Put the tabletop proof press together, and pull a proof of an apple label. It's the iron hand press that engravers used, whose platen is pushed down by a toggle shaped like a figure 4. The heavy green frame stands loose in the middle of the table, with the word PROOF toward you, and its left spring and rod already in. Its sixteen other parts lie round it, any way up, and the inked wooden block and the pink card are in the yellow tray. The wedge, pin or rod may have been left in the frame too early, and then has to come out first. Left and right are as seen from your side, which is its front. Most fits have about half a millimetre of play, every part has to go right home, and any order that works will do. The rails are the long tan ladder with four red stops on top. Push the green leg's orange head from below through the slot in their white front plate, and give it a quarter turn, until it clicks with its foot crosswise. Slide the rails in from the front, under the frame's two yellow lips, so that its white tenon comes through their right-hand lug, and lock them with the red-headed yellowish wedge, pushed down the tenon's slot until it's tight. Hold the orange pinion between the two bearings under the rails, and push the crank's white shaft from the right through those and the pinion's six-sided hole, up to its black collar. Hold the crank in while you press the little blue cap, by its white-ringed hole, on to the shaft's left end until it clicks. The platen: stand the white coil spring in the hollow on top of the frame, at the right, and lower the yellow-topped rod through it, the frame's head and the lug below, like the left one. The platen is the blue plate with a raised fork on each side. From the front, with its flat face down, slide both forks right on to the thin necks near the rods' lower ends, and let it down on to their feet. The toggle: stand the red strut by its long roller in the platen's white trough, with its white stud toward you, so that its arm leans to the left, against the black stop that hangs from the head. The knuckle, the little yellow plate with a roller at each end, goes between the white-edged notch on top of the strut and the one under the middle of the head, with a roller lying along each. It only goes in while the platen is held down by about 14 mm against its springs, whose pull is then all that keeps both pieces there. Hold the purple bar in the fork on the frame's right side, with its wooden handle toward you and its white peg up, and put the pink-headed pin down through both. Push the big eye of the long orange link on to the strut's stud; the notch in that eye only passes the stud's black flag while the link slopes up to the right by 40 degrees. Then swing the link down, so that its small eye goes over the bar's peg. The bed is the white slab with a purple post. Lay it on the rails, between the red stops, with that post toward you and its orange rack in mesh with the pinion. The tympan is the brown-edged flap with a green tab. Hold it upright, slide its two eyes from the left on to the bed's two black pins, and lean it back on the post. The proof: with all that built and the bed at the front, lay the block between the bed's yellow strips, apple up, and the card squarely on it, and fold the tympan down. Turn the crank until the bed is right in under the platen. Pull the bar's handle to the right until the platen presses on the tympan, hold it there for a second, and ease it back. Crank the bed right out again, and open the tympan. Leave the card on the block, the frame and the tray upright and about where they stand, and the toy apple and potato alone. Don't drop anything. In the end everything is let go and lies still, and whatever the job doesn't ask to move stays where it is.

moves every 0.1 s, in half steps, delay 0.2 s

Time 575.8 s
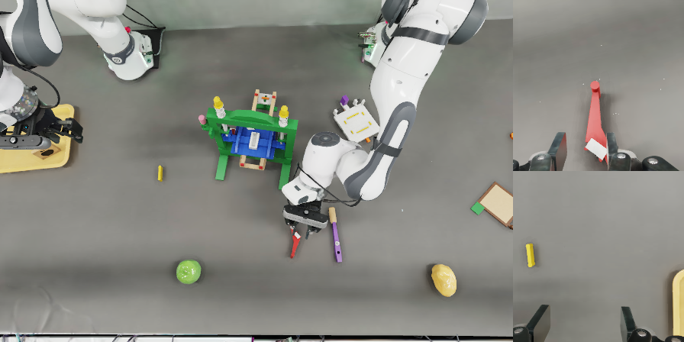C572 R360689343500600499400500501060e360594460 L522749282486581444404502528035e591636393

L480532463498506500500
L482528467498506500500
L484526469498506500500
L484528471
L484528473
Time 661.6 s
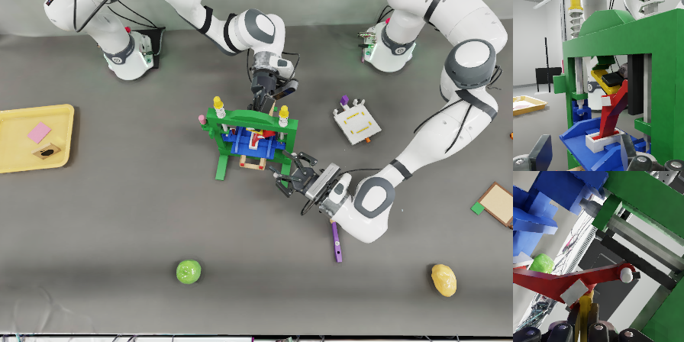C572 R490704354483515403551417478008e408620428 L504714336424498565565500576059e630676378

R499532492501500508492
R499536492502500506492
R499538490502500506492
R498536494
R500536494
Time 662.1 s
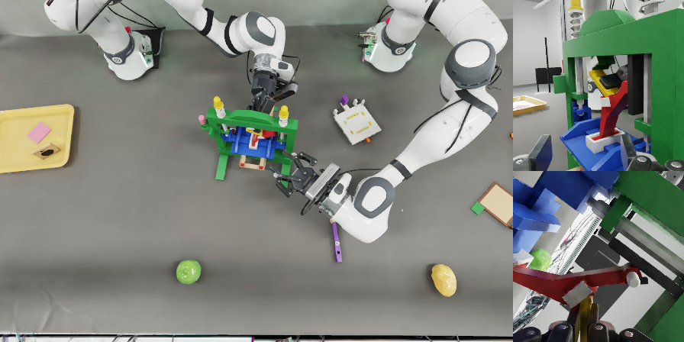C572 R490704353482513402555419479008e409621428 L504714336424498565565500576059e630676378

R500536496
R500536496506498502492
R500536496506498502492
R500536496506498502492
R500536496506498502492
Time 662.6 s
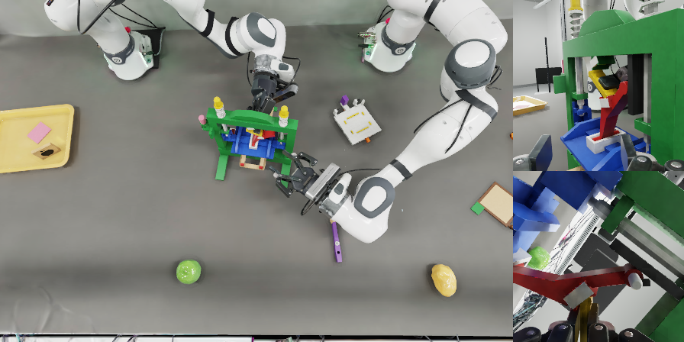C572 R490704353482512402556420480008e410622428 L504714336424498565565500576059e630676378

R500536496506498500492
R500536496
R500536496
R500538496
R500538496504498502492
R500542498
R500546500502498502492
R500552500502500504492
R502558502500500504492
R502558502
